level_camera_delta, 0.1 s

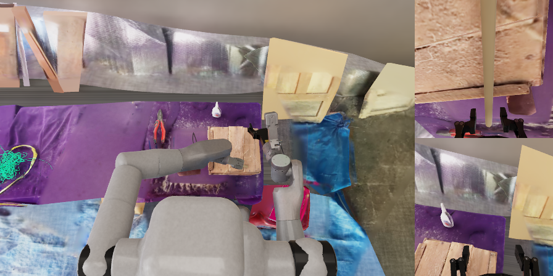R 204 1113 425, -12 55 82, 99 -1 15, 70. L -39 1263 343, -25 94 24, -24 18 -95, 38. Camera 1337, -1 95 32, 100 1 0

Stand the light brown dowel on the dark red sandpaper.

L501507500500500500462
